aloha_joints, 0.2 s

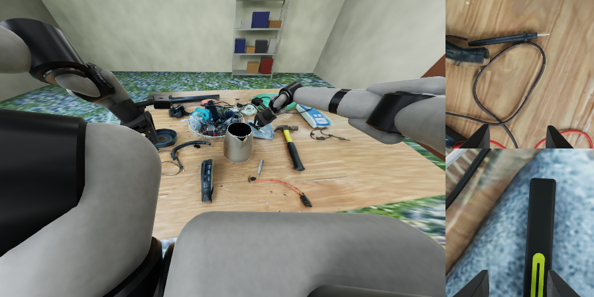R joints -69 27 -64 -65 62 46 -17, 642 -116 47, 39 33 -86, 63 -78 -2, 30. L joints -37 126 -19 -144 56 31 -57, 369 292 184, 11 -23 -97, -91 -42 0, 30. Torso joints 334. Base. Camera 64 59 449, 70 2 -71, 2 -100 -1
[-0.653, 2.206, -0.326, -2.515, 0.970, 0.537, -0.989, 0.33, -1.200, 0.478, -1.109, -1.133, 1.090, 0.802, -0.302, 0.34, 0.334, 0.000, 0.000, 0.000]

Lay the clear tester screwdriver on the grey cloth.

[-0.653, 2.206, -0.326, -2.515, 0.970, 0.537, -0.989, 0.33, -1.225, 0.542, -1.163, -1.206, 1.030, 0.752, -0.420, 0.36, 0.334, 0.000, 0.000, 0.000]
